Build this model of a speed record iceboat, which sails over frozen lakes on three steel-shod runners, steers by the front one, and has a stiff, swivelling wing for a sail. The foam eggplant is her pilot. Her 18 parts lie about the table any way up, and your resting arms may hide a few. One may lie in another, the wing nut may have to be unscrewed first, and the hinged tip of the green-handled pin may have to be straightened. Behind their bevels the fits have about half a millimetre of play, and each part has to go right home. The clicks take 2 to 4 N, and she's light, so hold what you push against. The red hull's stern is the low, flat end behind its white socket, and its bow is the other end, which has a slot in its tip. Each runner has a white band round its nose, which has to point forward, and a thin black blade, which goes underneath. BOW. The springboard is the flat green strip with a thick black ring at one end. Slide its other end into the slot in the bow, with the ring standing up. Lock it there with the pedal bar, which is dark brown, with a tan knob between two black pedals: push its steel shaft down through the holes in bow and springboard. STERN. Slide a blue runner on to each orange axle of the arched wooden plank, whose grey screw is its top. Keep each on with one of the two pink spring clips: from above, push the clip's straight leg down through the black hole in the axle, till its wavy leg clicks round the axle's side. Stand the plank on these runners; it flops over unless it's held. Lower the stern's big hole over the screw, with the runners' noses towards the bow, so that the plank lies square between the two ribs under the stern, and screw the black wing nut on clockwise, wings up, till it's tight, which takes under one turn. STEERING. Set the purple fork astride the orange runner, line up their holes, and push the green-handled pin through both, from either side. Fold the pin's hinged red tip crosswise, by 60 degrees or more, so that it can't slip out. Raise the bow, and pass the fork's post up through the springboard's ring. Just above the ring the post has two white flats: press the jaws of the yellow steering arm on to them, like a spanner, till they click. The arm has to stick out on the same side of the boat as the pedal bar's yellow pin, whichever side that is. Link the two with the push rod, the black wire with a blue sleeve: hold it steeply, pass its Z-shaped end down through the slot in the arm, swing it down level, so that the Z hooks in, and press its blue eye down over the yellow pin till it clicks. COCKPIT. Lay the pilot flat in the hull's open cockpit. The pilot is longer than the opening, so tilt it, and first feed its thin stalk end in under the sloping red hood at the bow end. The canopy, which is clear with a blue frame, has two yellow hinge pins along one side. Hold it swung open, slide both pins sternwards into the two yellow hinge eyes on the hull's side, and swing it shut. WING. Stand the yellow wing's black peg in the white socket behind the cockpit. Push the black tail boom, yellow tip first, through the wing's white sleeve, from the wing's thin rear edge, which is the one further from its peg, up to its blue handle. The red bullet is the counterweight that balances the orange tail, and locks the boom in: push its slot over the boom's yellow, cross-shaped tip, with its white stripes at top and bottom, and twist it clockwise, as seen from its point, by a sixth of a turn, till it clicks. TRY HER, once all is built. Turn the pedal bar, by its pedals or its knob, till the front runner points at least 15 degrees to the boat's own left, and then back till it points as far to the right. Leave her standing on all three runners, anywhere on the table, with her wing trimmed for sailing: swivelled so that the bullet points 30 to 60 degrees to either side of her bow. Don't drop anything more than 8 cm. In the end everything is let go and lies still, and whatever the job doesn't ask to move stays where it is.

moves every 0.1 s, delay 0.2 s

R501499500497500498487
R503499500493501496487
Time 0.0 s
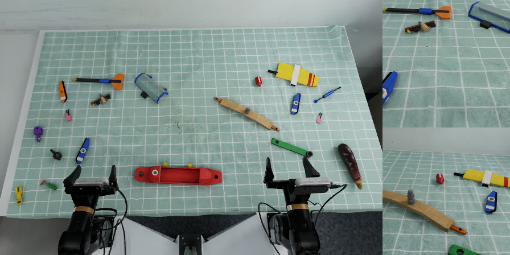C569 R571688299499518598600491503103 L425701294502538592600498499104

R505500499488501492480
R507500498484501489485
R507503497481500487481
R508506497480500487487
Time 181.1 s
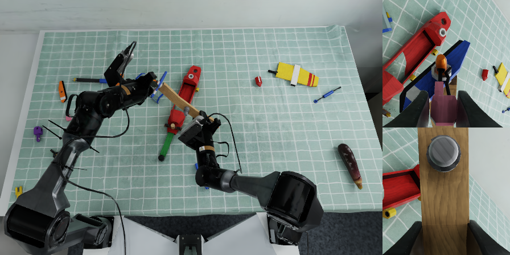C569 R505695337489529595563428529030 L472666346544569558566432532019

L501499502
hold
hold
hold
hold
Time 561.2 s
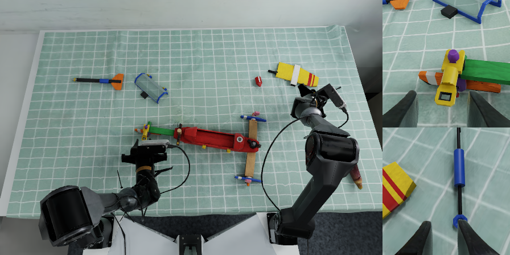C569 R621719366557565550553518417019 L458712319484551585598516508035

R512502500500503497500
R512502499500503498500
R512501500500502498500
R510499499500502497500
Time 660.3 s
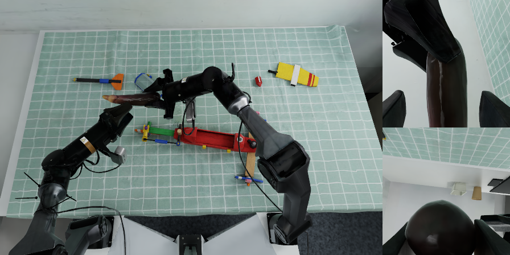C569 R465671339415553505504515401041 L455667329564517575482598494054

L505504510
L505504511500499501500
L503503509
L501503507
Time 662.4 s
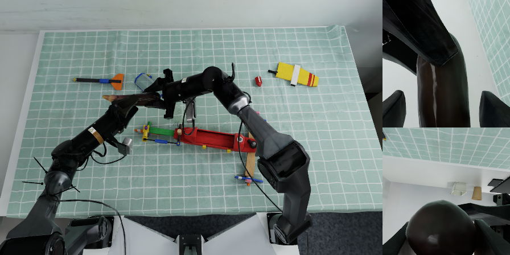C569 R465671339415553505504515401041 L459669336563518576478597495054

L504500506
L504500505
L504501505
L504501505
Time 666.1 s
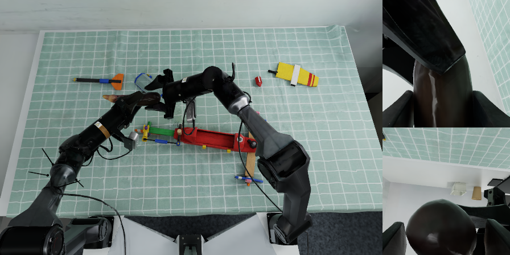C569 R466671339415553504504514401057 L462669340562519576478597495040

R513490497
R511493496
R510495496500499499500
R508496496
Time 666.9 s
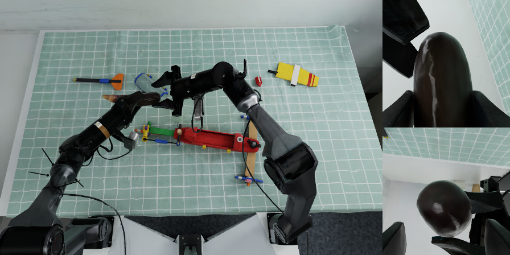C569 R471667339415553504504514401057 L462669340562519576478597495040

R502495498
R502496499
R502496499
R502496499
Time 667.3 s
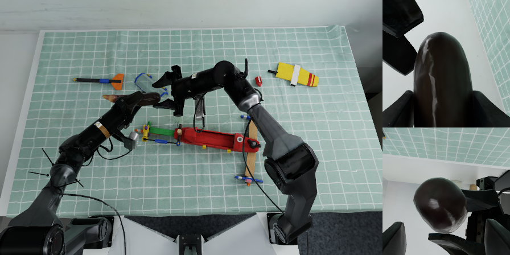C569 R472666338415553502506514401057 L462669340562519576478597495040

R502496499
R502497500
R501499500
hold
hold
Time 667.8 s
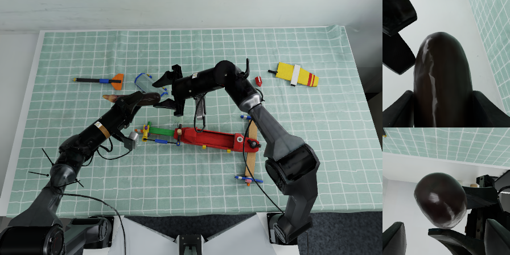C569 R473665338415553503506515401057 L462669340562519576478597495040

hold
R497502501
R493505501
R488509502
R485513502499499500500
R484515503
R488513504
R489510504
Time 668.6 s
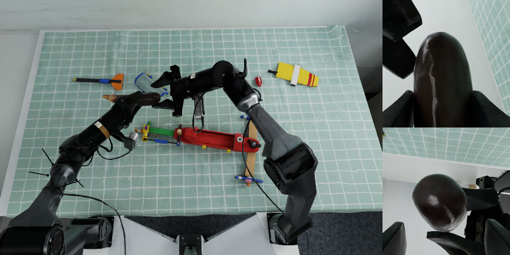C569 R470667338416554502507514401057 L462669340562519576478597495040

R488508504
R487509504
R488509503
R489509503
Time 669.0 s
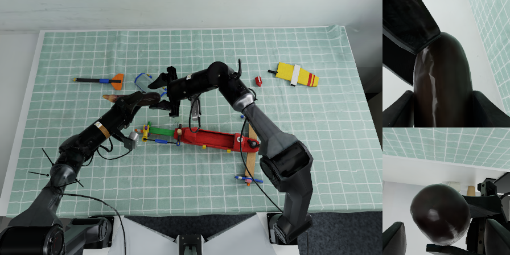C569 R468668338416554501507514401057 L462669340562519576478597495040

R489509503
R490508503
R493507502
R494506502
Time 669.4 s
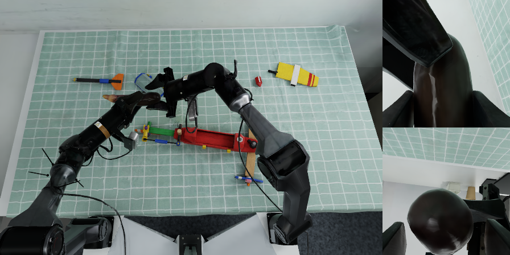C569 R466670339416554501508515401057 L462669340562519576478597495040

R495505502
R495505502
R495505502
R496505502
R498503502
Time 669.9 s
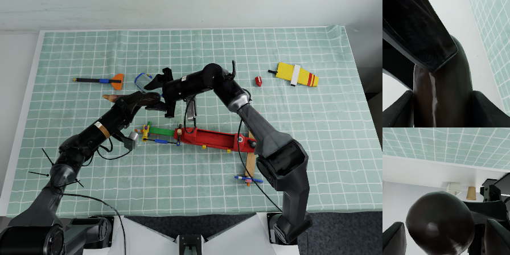C569 R465671339416554502507514401057 L462669340562519576478597495040

hold
hold
R500499500500500501495
R500500500500500501495
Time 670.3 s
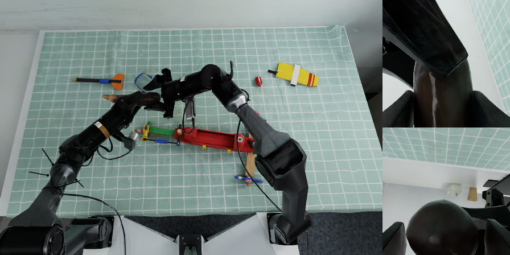C569 R465672339416554502507514401057 L462669340562519576478597495040

R500500500500500501494
R499500499500500501494
R500501498500499500494
R500501499500499500494
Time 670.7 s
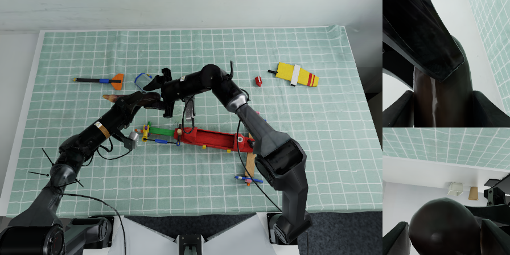C569 R465671339415553502506514401050 L462669340562519576478597495040

R500501499500500500494
R500501498499500500494
R501501499499500500494
R501500499499500500494
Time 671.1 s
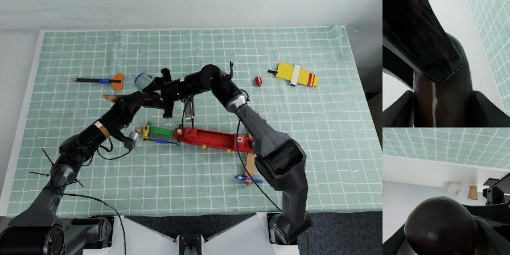C569 R464671339415553502507515401042 L462669340561519577477597494040

R501500499499500500495
R501500499500500500507
hold
hold
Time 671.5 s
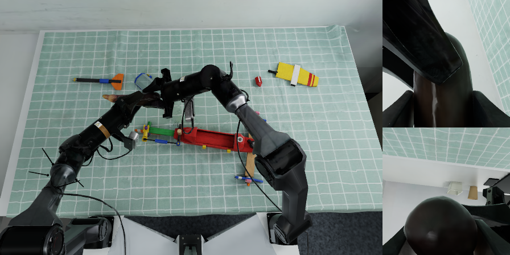C569 R464671339415553502506514401040 L462670340561519577477597494040

hold
hold
L501499500500500500517
L501499500500500500517
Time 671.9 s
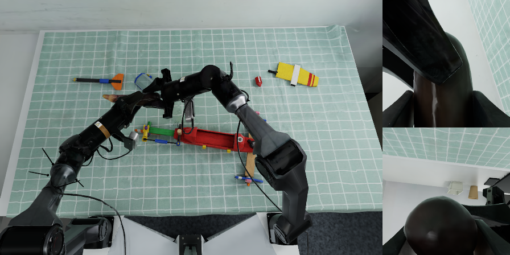C569 R464671339415553502506514401040 L462670340562519577477597494040

L500500500500500500509
R500498501
R499498501
R499498501
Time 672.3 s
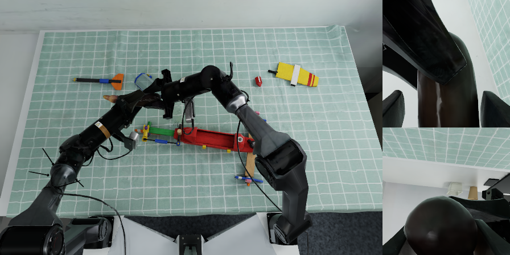C569 R464672339415553502506514401040 L462670340562519576477597494056

R500498501
R500498500
R499498500
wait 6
R513497501501501497500 L499499494
R526495503502503494500 L498499489
R538494504503504491500 L499498479
R546497504502506489500 L500500472499500502500
R549501504502506489500 L500501468499500503500
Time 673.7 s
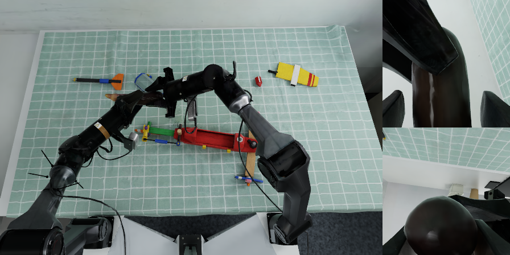C569 R469669340417556506506518402040 L462668338562518577478597496056

R535503502500505492500 L499504477498499503500
R535505501500505492500 L498499481500496505495
R539506500500505490500 L498493481502494507495
R546507499501506489500 L498488480504492509494
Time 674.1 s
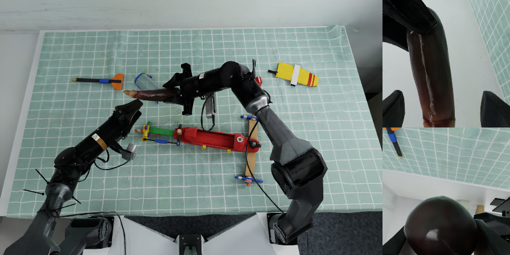C569 R481667341423562511503521402040 L462666330561518577476597497055

R536506500501505492500 L497494485502493507500
R536508498500505492500 L491491494501490504494
R539510496500506490500 L487486500501487501494
R546511494500506489500 L484479503503485500495
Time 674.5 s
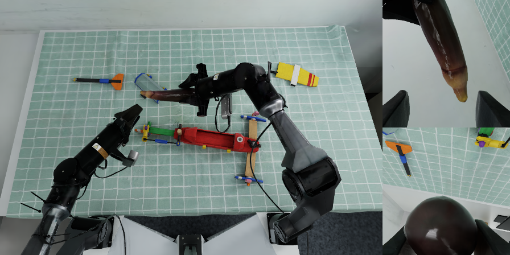C569 R493667340429569516501524403040 L462660325555518582468595500047

R535509496500505491500 L486482503503488500500
R535511494499505491500 L485484506500488499494
R538514491498505490500 L484484508498487498495
R545517489498506489500 L482481509498485497500
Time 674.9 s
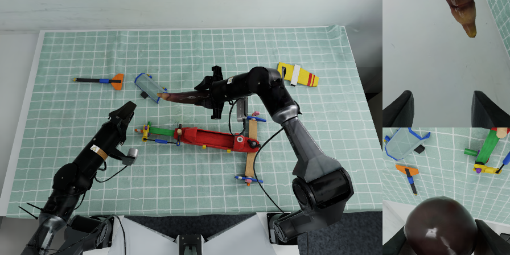C569 R505668339438575522498526404040 L458655326543516589468595498039

R534514492498505491500 L486486506499488498500
R532516490498505491500 L487492506496489498500
R535519487497505490500 L488496507493488497500
R540523484496506489500 L487497509491487497500
